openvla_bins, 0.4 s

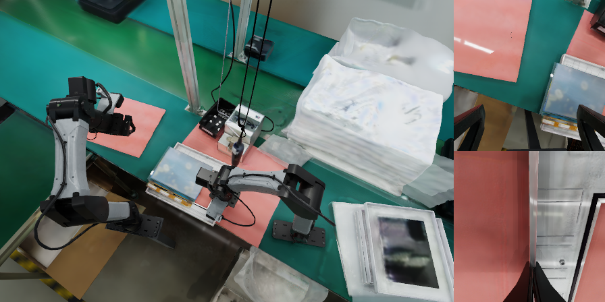R -8 198 965, -2 46 89, -90 -39 18, 3. L -363 -81 826, 12 8 99, 99 10 -12, 87. Camera 974, 2 -46 -89

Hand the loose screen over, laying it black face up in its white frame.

128 127 126 128 127 127 77 124 182 193 89 219 104 148
